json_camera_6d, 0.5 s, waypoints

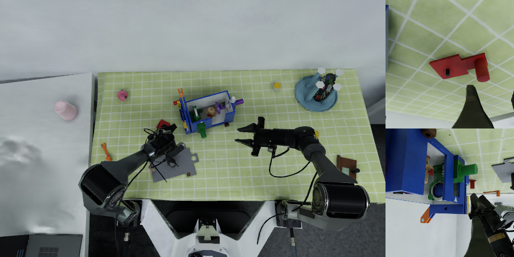R 176 27 883, -80 -3 60, -24 93 -28, 33. L -141 26 986, -26 -8 96, -79 59 -17, 39. Camera 999, -6 -33 -94
{"right": {"position": [0.176, 0.027, 0.883], "rotation": [0.549, 0.366, 0.751, -0.242, 0.930, -0.276], "gripper": 0.033}, "left": {"position": [-0.141, 0.026, 0.986], "rotation": [0.554, 0.803, 0.219, -0.790, 0.590, -0.166], "gripper": 0.039}}

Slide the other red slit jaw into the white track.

{"right": {"position": [0.176, 0.027, 0.883], "rotation": [0.549, 0.364, 0.752, -0.242, 0.931, -0.275], "gripper": 0.033}, "left": {"position": [-0.155, 0.020, 1.032], "rotation": [0.559, 0.799, 0.221, -0.785, 0.596, -0.169], "gripper": 0.040}}
